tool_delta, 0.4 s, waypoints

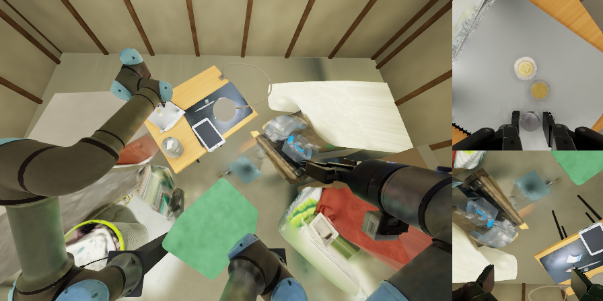R 257 366 92, -1 88 47, -100 0 -2, 88. L -367 768 542, 0 100 0, -100 0 5, 30. Camera 789, 2 95 32, 100 -2 0

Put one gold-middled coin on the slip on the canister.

L506499493500500499508
